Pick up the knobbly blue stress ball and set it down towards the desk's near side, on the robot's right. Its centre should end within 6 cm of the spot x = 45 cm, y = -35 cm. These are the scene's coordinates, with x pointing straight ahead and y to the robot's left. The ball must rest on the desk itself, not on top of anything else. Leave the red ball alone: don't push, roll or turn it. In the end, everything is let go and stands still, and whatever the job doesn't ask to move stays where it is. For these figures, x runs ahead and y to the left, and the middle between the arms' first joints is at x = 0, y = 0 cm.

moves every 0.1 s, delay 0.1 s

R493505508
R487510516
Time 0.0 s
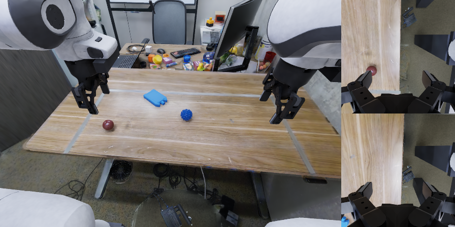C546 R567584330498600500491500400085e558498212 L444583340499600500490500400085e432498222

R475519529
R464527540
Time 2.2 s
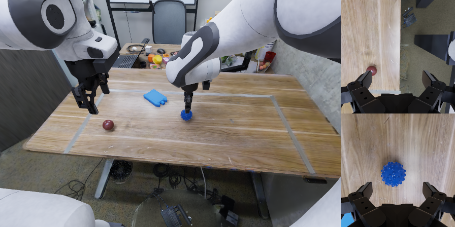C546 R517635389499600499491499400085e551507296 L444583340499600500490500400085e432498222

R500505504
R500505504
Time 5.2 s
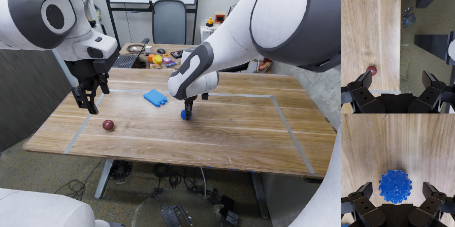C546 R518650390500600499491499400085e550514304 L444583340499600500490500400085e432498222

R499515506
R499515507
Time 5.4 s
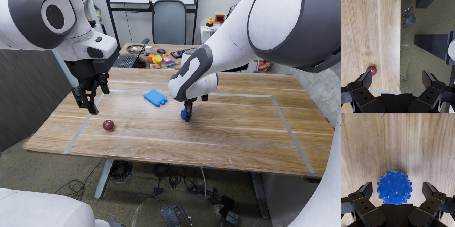C546 R518652390500600499491499400085e550515305 L444583340499600500490500400085e432498222

R499514507
R499514507
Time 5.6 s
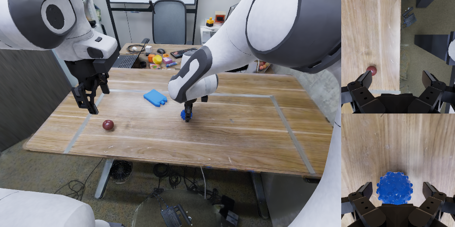C546 R518653390500600499491499400085e549516305 L444583340499600500490500400085e432498222

R499513507
R499511506
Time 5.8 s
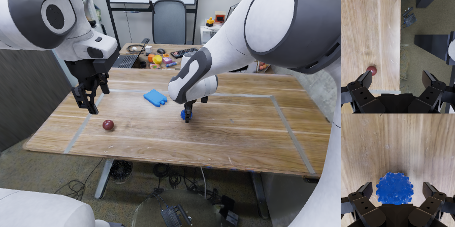C546 R518654390500600499491499400085e549516306 L444583340499600500490500400085e432498222

R499509506
R499508506
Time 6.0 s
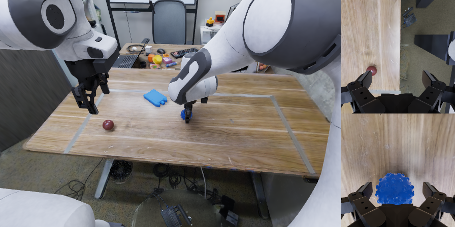C546 R518655390500600499491499400085e549517306 L444583340499600500490500400085e432498222

R499507506501501499460
R499507506501501499460
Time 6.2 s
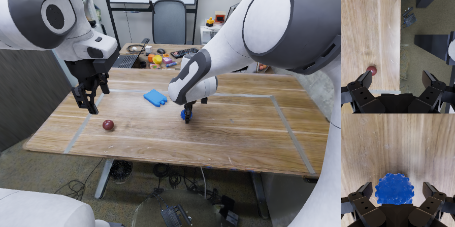C546 R518655390500600500491500400081e549517306 L444583340499600500490500400085e432498222

R499506505500500500460
R499505504500500500460
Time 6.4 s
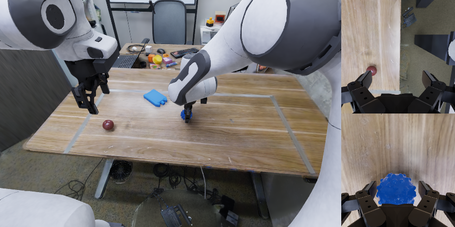C546 R518656391501600500490500400062e549518307 L444583340499600500490500400085e432498222

R500503503500500500460
R501501501500500500460
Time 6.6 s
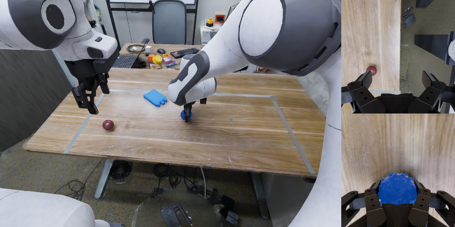C546 R517656391500600500490500400046e548518307 L444583340499600500490500400085e432498222

R501502501500500500460
R500500500500500500460
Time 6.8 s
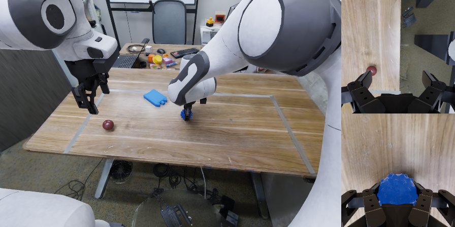C546 R518657391500600500490500400044e548519308 L444583340499600500490500400085e432498222

R500499500500500500460
R500499500500500500460
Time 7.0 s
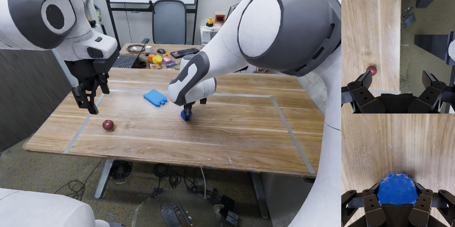C546 R518657391500600500490500400044e548519308 L444583340499600500490500400085e432498222

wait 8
R501489499
R501479499
R506462496
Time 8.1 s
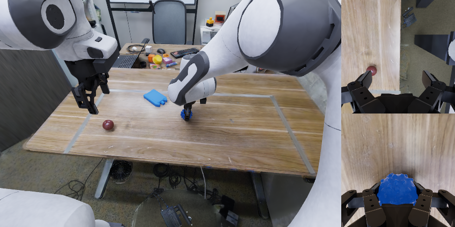C546 R517656392500600501490501400044e548518308 L444583340499600500490500400085e432498222

R512446492
R532441480
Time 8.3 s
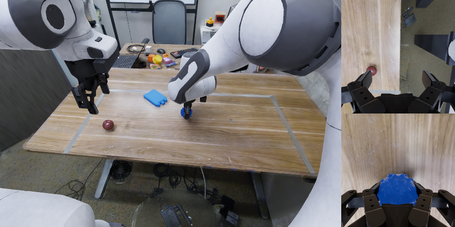C546 R518652394501600502490502401044e549516306 L444583340499600500490500400085e432498222

R549441468
R566457456497499501490
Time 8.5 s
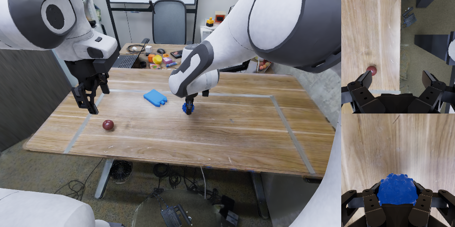C546 R523643394502600503490503401044e551512301 L444583340499600500490500400085e432498222

R575473447497499502490
R579486443497499502490
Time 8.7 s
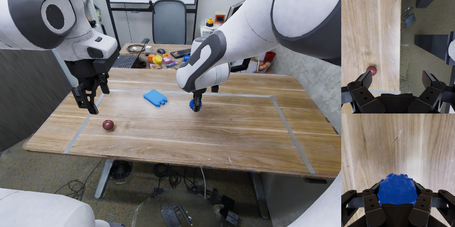C546 R534638390502600502490502401044e555507296 L444583340499600500490500400085e432498222

R578493443498499502490
R575495446
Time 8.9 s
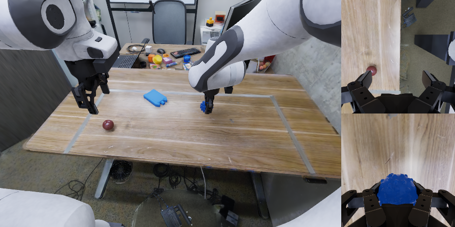C546 R547638383502600500489500401044e559503292 L444583340499600500490500400085e432498222

R573494448
R572493450
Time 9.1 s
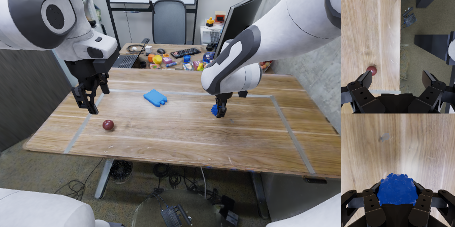C546 R559638377502600499489500401044e562501288 L444583340499600500490500400085e432498222

R571492452
R571495453
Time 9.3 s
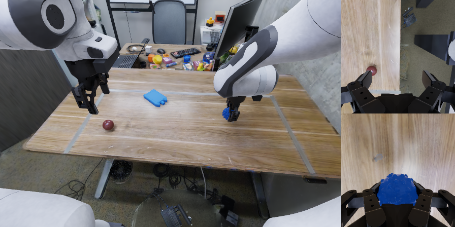C546 R570638372502600499490499401044e564499284 L444583340499600500490500400085e432498222

R570499453
R558512459
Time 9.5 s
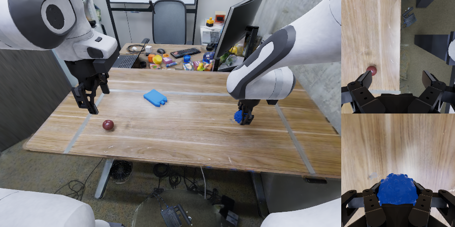C546 R582638366502600499490499401044e567498281 L444583340499600500490500400085e432498222

R547524464
R528533473
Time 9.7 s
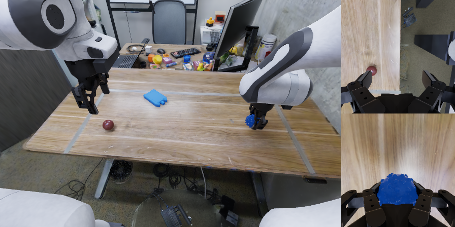C546 R592641361502600500489500401044e569498281 L444583340499600500490500400085e432498222

R514539481
R504538489
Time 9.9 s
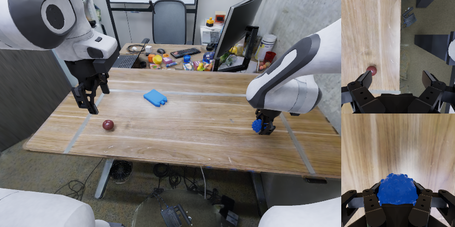C546 R596645358502600500490500401044e571499283 L444583340499600500490500400085e432498222

R500535493
R499527496
